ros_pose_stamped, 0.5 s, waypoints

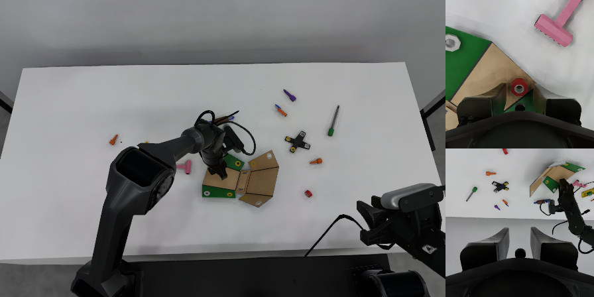R 150 -235 336, 64 31 -70, -31 94 14, 26. L 347 80 23, 1 -1 -100, 88 47 0, 34. Camera 20 38 954, 38 2 -93, -1 -100 -2
right_pose: {position: {x: 0.1505, y: -0.2349, z: 0.3363}, orientation: {x: -0.119, y: 0.915, z: 0.122, w: 0.366}}
right_gripper: {position: 0.0258}
left_pose: {position: {x: 0.3473, y: 0.0802, z: 0.0231}, orientation: {x: 0.513, y: 0.859, z: -0.003, w: 0.005}}
left_gripper: {position: 0.0341}

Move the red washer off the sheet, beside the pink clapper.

right_pose: {position: {x: 0.2168, y: -0.1963, z: 0.3272}, orientation: {x: -0.180, y: 0.929, z: 0.181, w: 0.268}}
right_gripper: {position: 0.0250}
left_pose: {position: {x: 0.3465, y: 0.0840, z: 0.0173}, orientation: {x: 0.516, y: 0.856, z: -0.002, w: -0.002}}
left_gripper: {position: 0.0309}
